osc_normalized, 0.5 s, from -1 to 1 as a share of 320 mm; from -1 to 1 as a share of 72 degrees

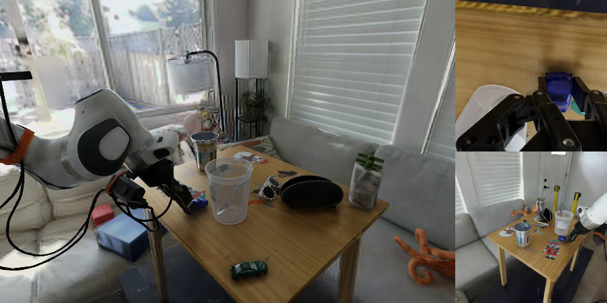R 445 31 24, 45 -16 -88, 6 99 -16, 33. Camera 132 -453 413, 64 67 -39, 72 -70 -2

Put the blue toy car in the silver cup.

[0.163, 0.133, 0.332, 0.019, 0.075, -0.134, 0.99]
